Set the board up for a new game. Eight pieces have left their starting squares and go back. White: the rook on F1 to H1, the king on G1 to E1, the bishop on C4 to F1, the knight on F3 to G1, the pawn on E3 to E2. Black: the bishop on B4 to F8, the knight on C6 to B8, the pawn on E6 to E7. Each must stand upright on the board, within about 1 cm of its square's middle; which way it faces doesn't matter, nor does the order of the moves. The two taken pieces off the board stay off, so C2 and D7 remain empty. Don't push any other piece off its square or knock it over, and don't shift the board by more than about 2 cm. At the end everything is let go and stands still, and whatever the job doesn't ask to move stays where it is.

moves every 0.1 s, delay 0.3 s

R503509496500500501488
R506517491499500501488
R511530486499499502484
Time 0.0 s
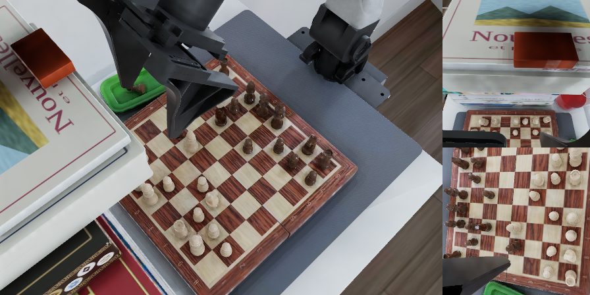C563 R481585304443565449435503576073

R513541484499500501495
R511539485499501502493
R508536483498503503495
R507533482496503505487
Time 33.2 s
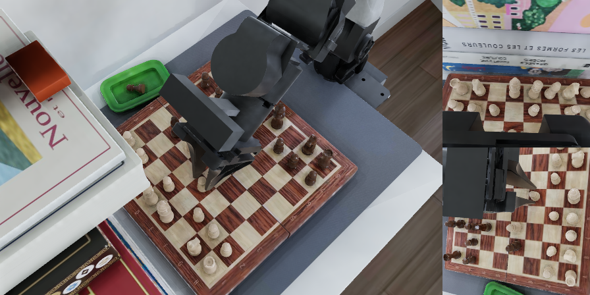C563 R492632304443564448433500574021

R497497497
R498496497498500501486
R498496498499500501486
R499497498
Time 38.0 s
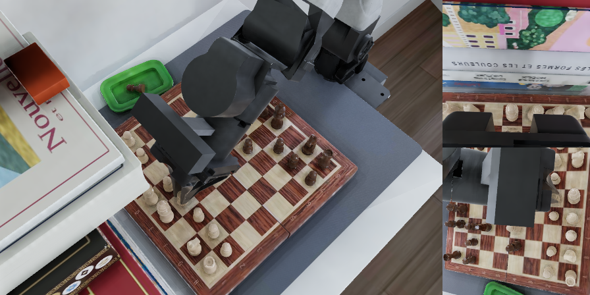C563 R485632298442563449434500575009

R500498499
hold
hold
hold
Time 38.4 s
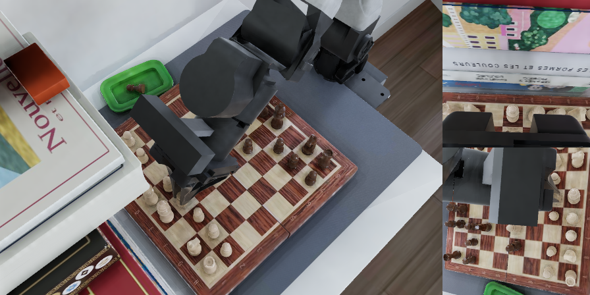C563 R485632298442563448433500575009

hold
R500499500500500500513
R500499500500500500513
R504493504500500500510
R507486507
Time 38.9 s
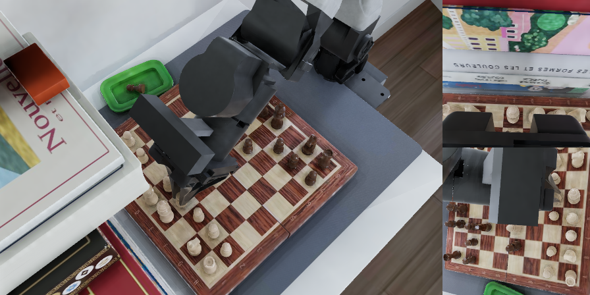C563 R484632297442563448433500574012

R512475516499500501500
R515465522498500502500
R515467532
R514476539500500501500
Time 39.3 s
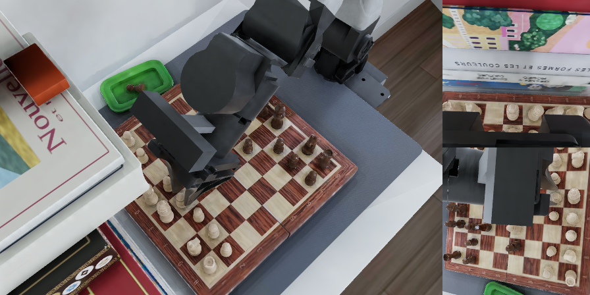C563 R485630299442563448433500574021

R513490535
R512505534503499498500
R512517531503498496500
R510523531503498496500
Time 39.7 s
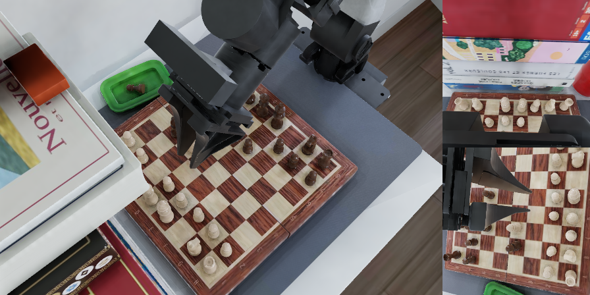C563 R488615308437556446435501576021

R511524526503497496500
R510519516503496497500
R509519510502496498500
R508519507501497498500
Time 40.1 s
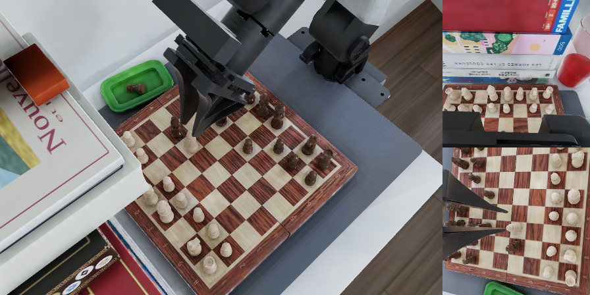C563 R488616317437557447436501577021

R506521507501498498500
R504518506
R502514504
R501513504
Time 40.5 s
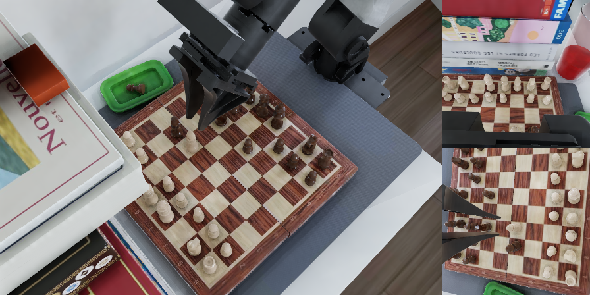C563 R490621321439559447435501576021

R500512503
R500509502
R501507501
R501505500
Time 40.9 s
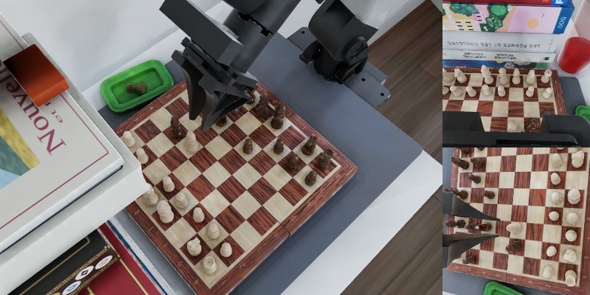C563 R490624322440560447434501575021

R501506501
R501506501
R501506501
R501505501
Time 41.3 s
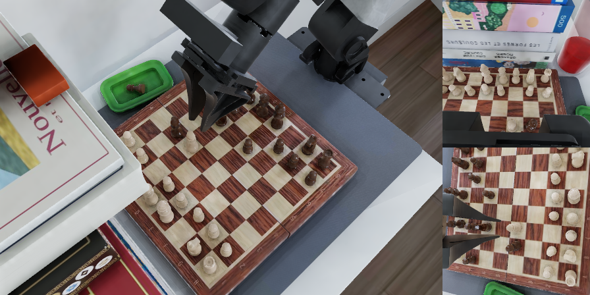C563 R490624322440559446434501575021

R500503500
R500500500
hold
hold
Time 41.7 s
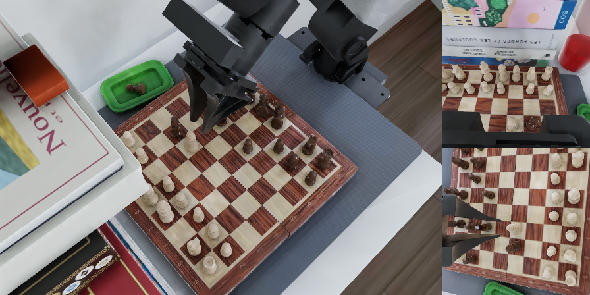C563 R491625322440559446434501575021

hold
hold
hold
R494506494
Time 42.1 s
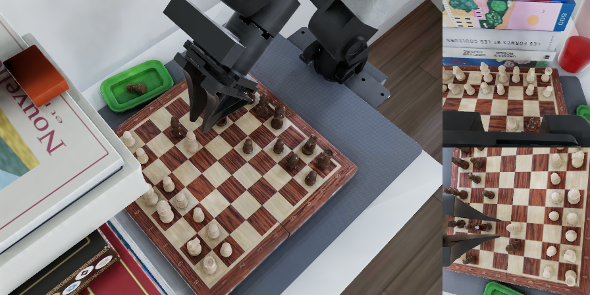C563 R490625322440558446434501575021

R488511488
R488513487
R490511489
R492502493499501503500
R493498495498502503500
R495498497
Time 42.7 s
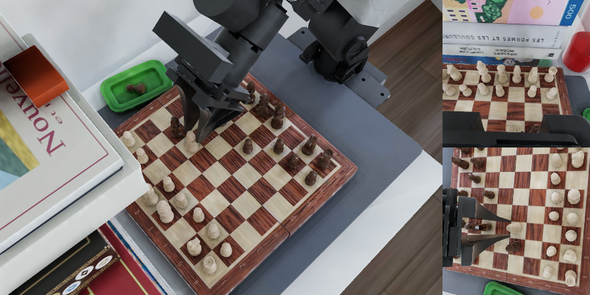C563 R488629320442561446433501574021

R497500499
hold
hold
hold
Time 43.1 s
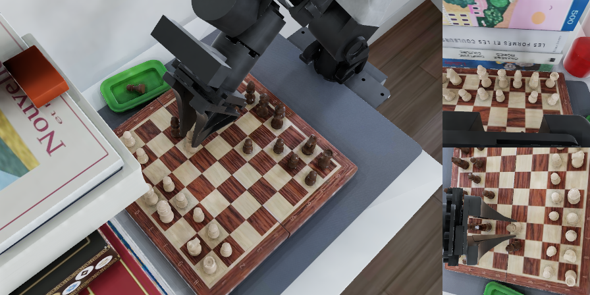C563 R487629318440558445432501574021

hold
R500501500500501499487
R500500500500500500487
R501499500
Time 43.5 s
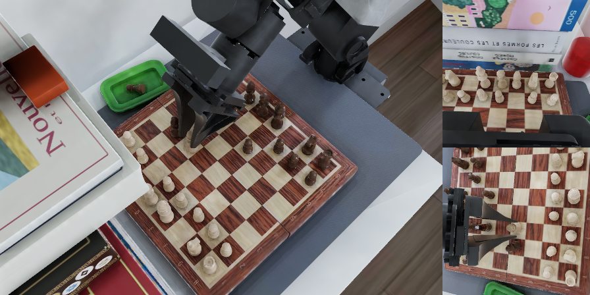C563 R486629318440558445433501574021

hold
R501492500
R501486500
R501475500
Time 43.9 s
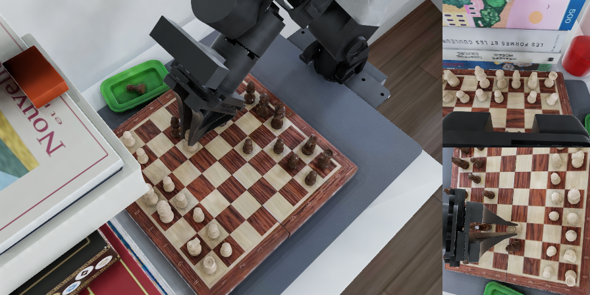C563 R486629318440558446434501575011

R500464500
R498467499
R500478500
R503493502
R504498503502500497500
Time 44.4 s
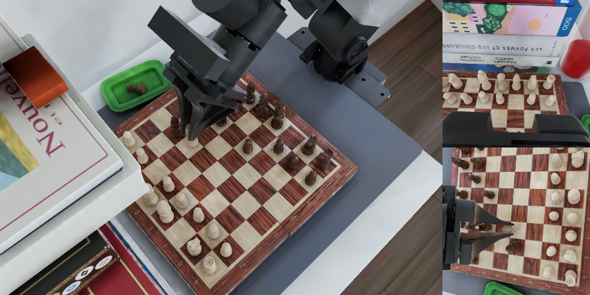C563 R486622318439557445434501575011

R502496501
R501494500
R499493499
R499494499
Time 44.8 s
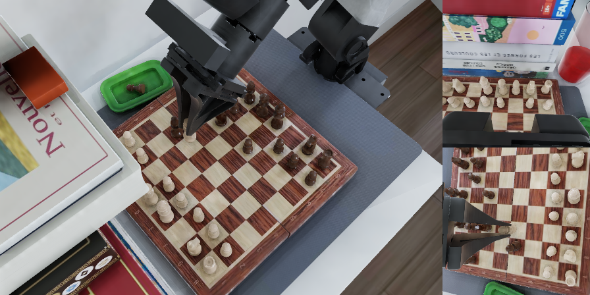C563 R487622319440559446434501575011

R499497500
hold
hold
hold
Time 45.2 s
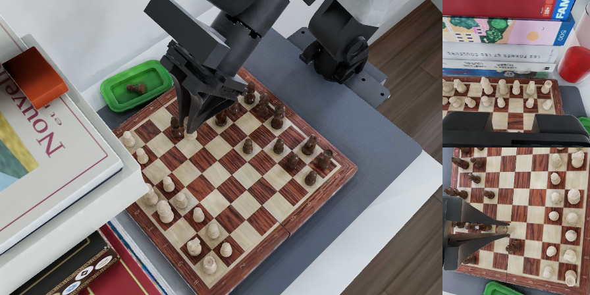C563 R487621319440559446434501575011

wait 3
R499493492
R498488484
R497483472
R496483466
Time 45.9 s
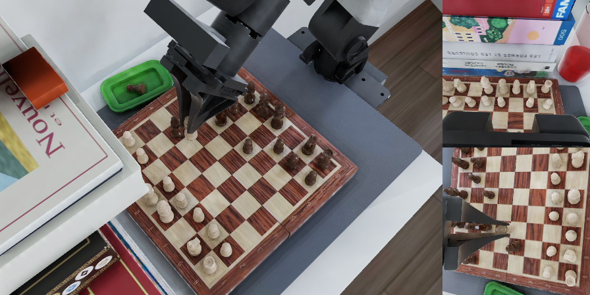C563 R487620318440559446434501575011

R496490472
R496495472501503498500
R495498470501504498500
R495499467501503499500
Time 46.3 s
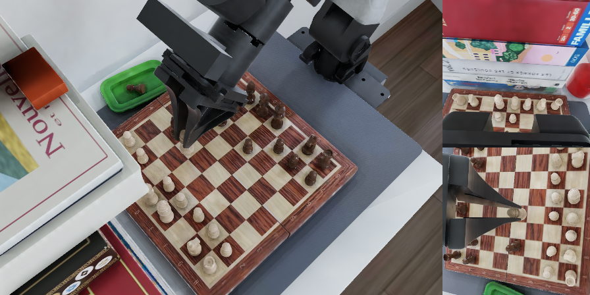C563 R486613307441557443431500572011

R495508466500504499500
R493516467499504500500
R492521469499504501500
R492523477498503501500
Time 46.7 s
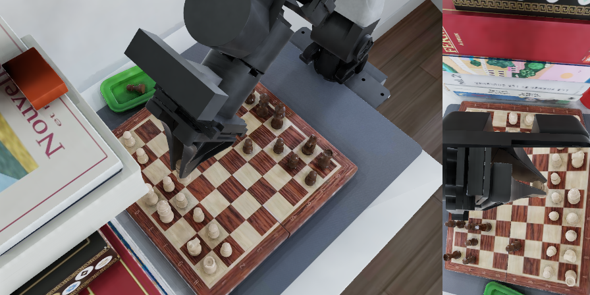C563 R486613297442560444431500572011

R492519484497503502500
R492517489496503503500
R496521493498502502500
R499524496
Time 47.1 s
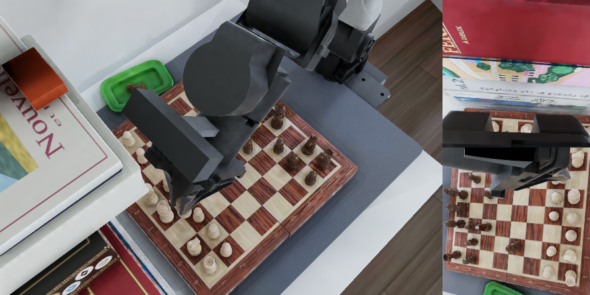C563 R485619290442561446432500573011

R500520498
R500517499
R501517500
R502520500
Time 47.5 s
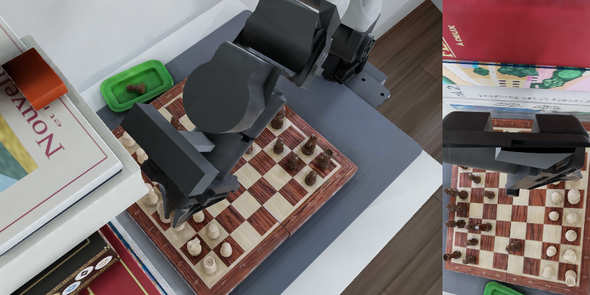C563 R483623287440559446433500574011

R503523501
R503523501
R502519502
R502515502
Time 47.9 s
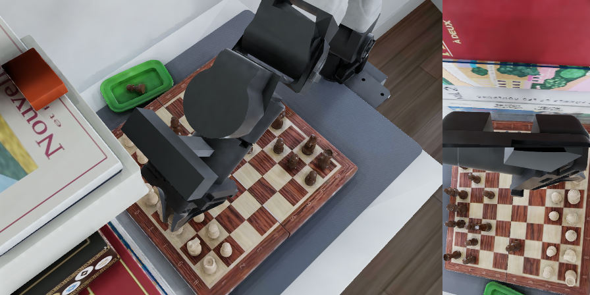C563 R483625286439558445433500574011

R502513502
R502513502
R503513503
R503512503
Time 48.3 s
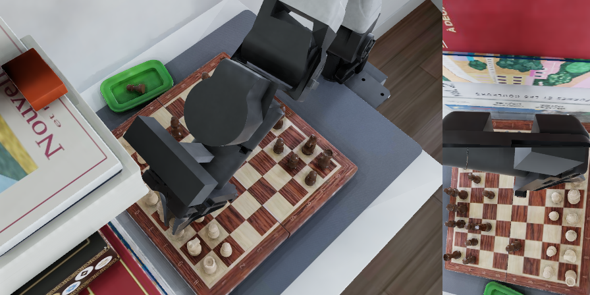C563 R483626286439558445433500574011

R502507502
hold
hold
hold
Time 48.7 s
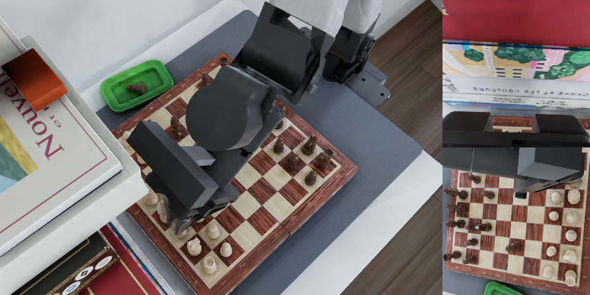C563 R484629287440559446433500574011

hold
R500501500500500500511
R500500500500500500511
R504493504502500498509
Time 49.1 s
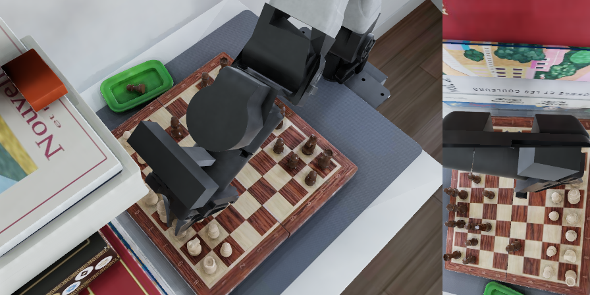C563 R483629287440559446433500575011

R507485508503500496500
R512472518506500493500
R514456525506500492500
R512452532506500491500
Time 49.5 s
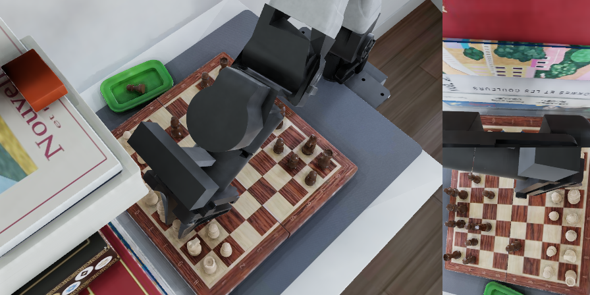C563 R484630287440560447433500575021

R511462541508500490500
R512479544510499488500
R512495549512497487500
R509500550512496487500
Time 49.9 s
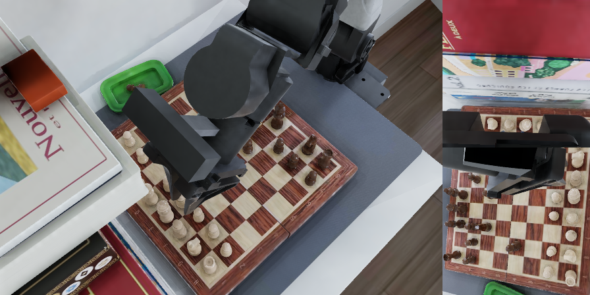C563 R486618293442564450435500576021

R506498546510495488500
R502498540508495490500
R500498532506493492500
R500500527505493493500
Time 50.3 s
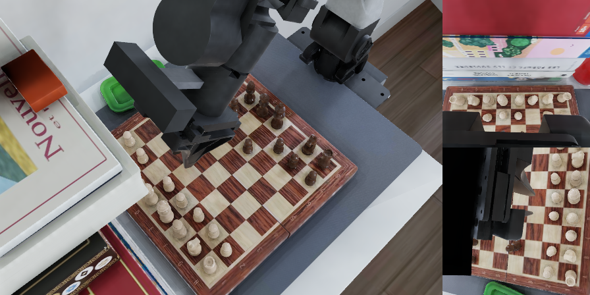C563 R486617308449576460438499578021

R499501522504494494500
R500499514502494495500
R499499510501494496500
R498498507501495497500
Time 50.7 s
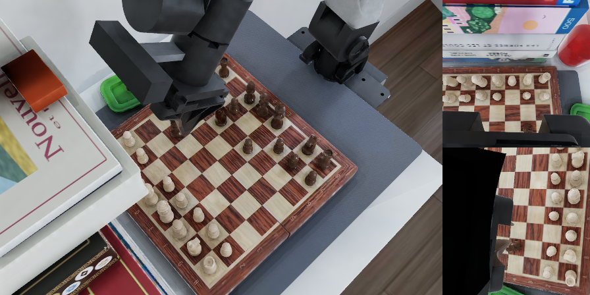C563 R485619319456583465437499578021

R497498506501496498500
R497498505500496498500
R497497505500497499500
R497497505500497499500
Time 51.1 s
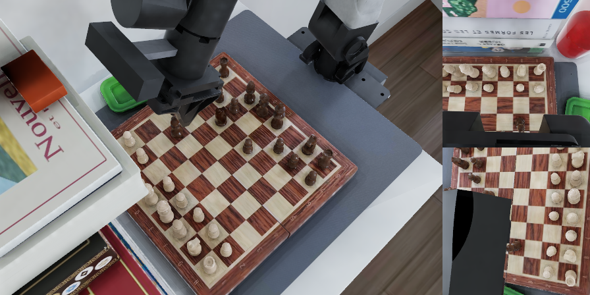C563 R484622324461586468436500577021

R497498505500497498500
R498498504500497498500
R499497502500497499500
R500494500499497500500
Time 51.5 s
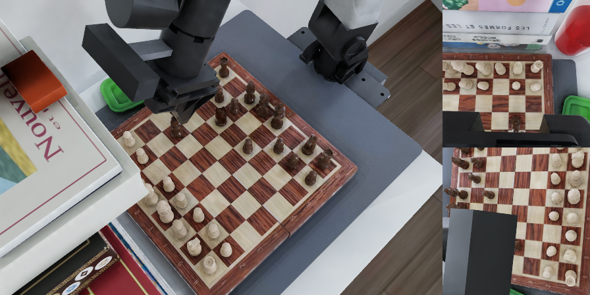C563 R484624325462587469435499576021

R500493499498497500500
R500493499
R500493499
R499493500
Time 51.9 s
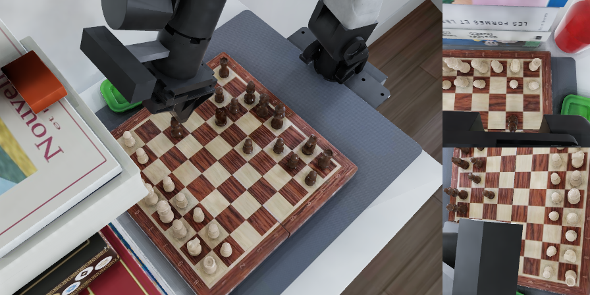C563 R483625326463588469435499576021

R499493499
R499495499
R500497500
hold
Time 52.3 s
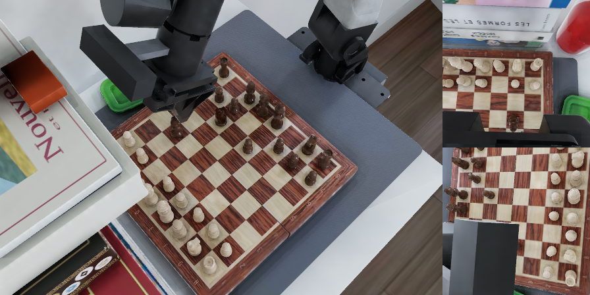C563 R483624326464588467434501575021

hold
R499498500
R499498500
R499498500
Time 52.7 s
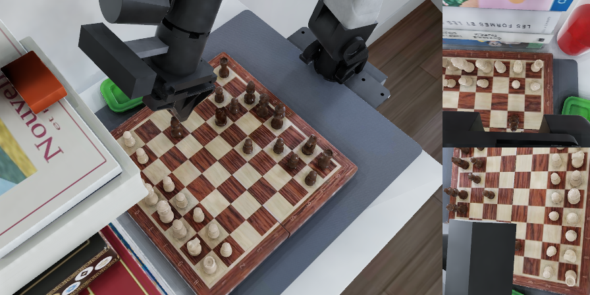C563 R484623326465588467433501574021

hold
hold
hold
hold
hold
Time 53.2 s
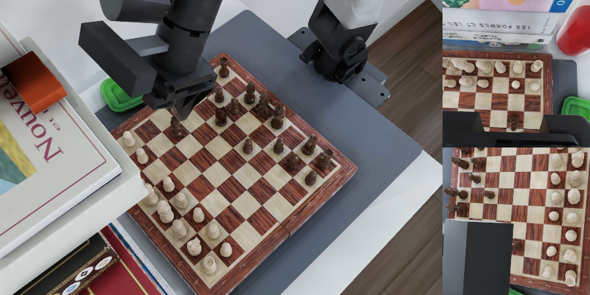C563 R483623326464587467433501574021

R497510498
R494519496
R494523495
R496528496
R500525499502501498500
R500518499
R501513500
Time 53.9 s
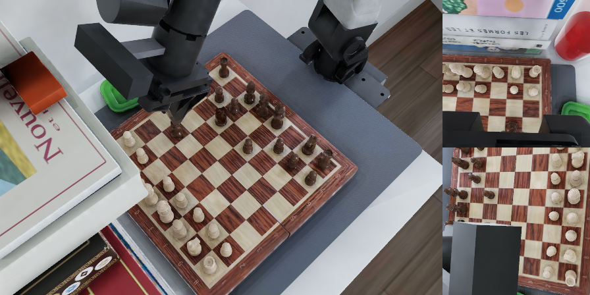C563 R481624325462586466433500574021

R501513500
R503513501502501497500
R504514501502501497500
R504512501502501497500
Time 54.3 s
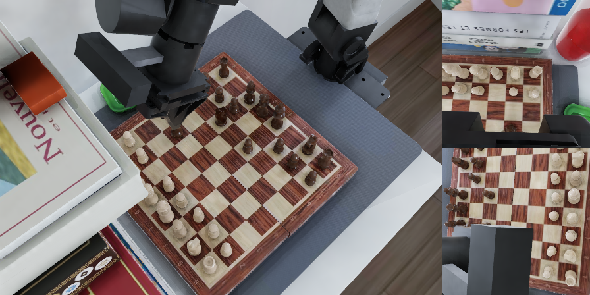C563 R480626325462586465433500574021

R504508501
R501503500501500499487
R500500500500500500487
R499499500
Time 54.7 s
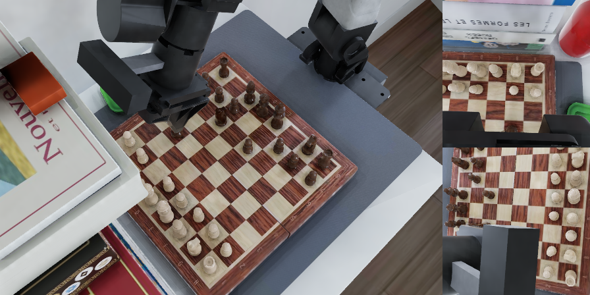C563 R481629325464587467434501575021

hold
R500492500
R500486500
R500475500
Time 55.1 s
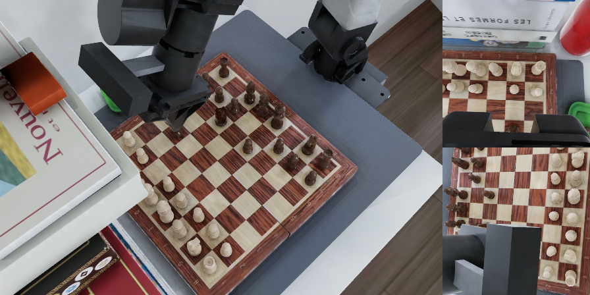C563 R482630325464587467434501575011

R499465500
R499469500
R502479501
R506490503
R506492503
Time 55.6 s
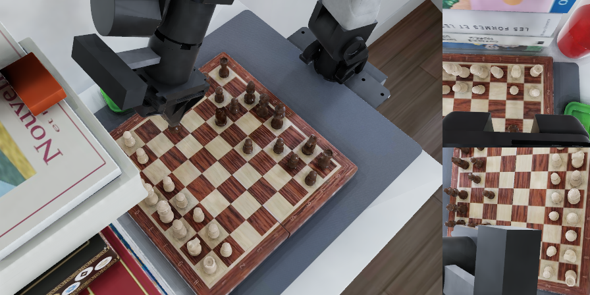C563 R480623324463587467434501575011

R503491502
R502491501
R500490500
R499491499
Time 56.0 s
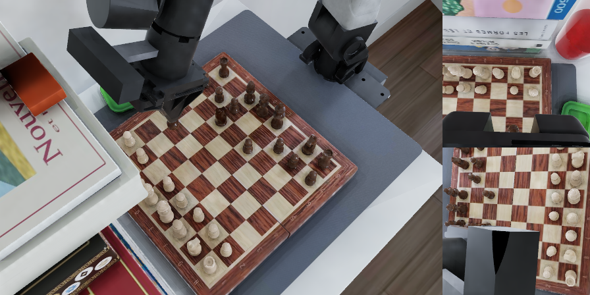C563 R481623325465588468434501575011

R498494499
hold
hold
hold
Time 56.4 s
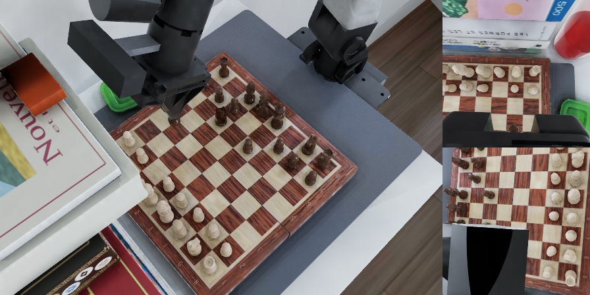C563 R482621325464588467434501575011

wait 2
R504492500
R507483500
R523473499
R537467498
R548474500
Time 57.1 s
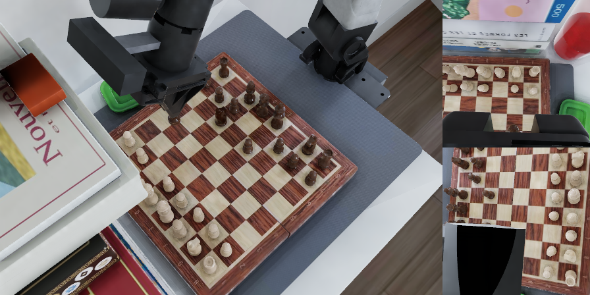C563 R482619325465588467434501575011

R551483502
R548493504502503497500
R548505505503504496500
R549514506504504495500
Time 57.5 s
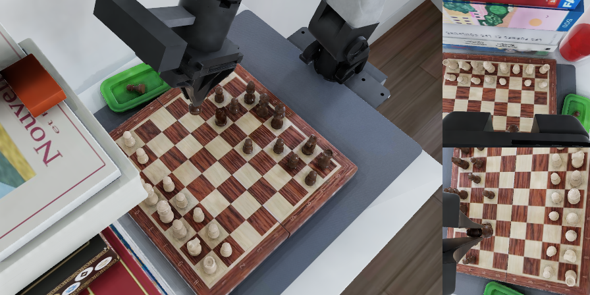C563 R494608323462585464431500573011

R548520508504505494500
R543528507504506495500
R538534507504506496500
R533537506504506497500
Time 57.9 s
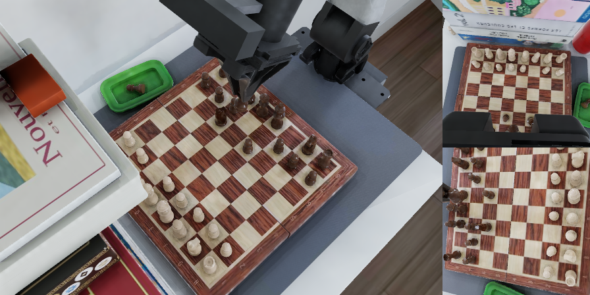C563 R507606322462585462430500571011

R520528505503507498500
R510526503501507499500
R504525501500507500500
R504528500500505501500
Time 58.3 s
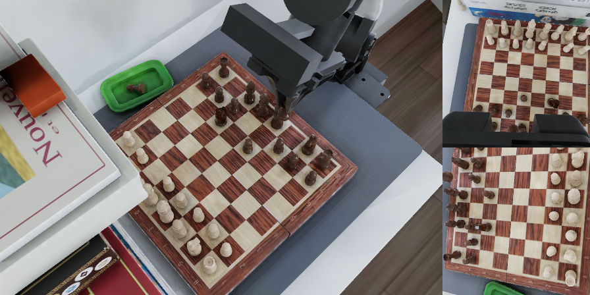C563 R520614323465587465429500571011

R504526498
R502521497
R500514496
R499512496
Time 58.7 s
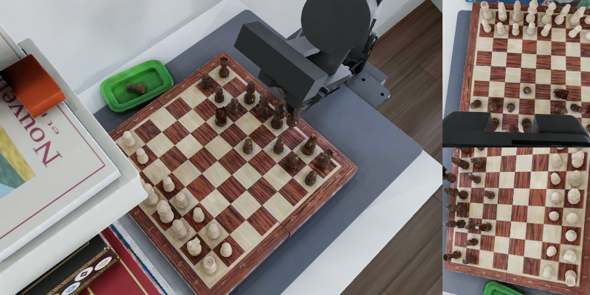C563 R523621324465588468432499573011

R498513497
R499516498
R500516499
R500516499
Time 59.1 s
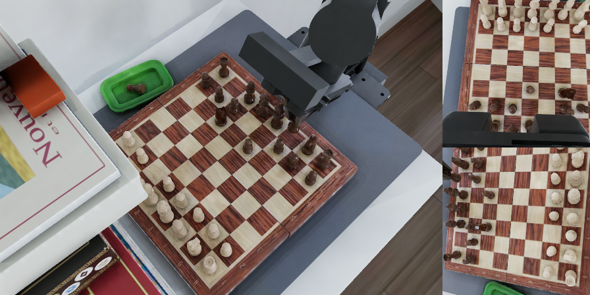C563 R524624323463587467433500574011

R499514499
R499511499
R499508499
R499507499
